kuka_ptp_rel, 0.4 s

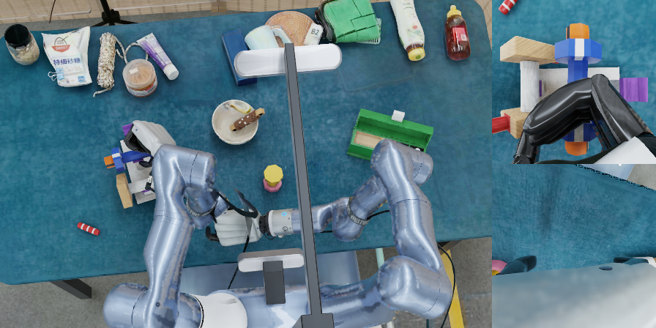R joints 73 -99 -6 -90 -90 46 -65, 256 77 46, 37 13 -92, -28 96 3, 95, tips -11 71 137, -21 152 145, -25 79 89, -39 79 74, -58 82 68. L joints -107 -100 23 -88 -53 73 55, 426 283 88, -8 40 -92, 98 21 1, 32, tips 3 94 122, 24 120 144, 24 77 86, 39 75 74, 56 75 66. Camera -133 70 1474, 35 -3 -94, -8 -100 0

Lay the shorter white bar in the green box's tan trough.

R: PTP_REL {A1 10.27, A2 -11.39, A3 9.76, A4 10.87, A5 9.68, A6 -8.92, A7 -3.50}
R: GRIP(101.3)
L: PTP_REL {A1 0.03, A2 -0.04, A3 0.00, A4 0.05, A5 0.00, A6 -0.01, A7 0.01}
L: GRIP(39.3)
